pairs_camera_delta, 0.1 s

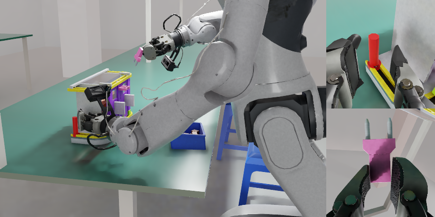R -71 -208 1348, -90 38 -21, 40 58 -71, 22. L -240 27 1139, -72 -20 67, 70 -21 68, 30. Camera 452, 0 -96 -29

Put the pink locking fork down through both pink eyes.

R: position x=-12 y=+18 z=-39 rotation rx=-8.0 ry=+14.5 rz=-6.7 grip=-22 | L: position x=+0 y=+0 z=+0 grip=+1
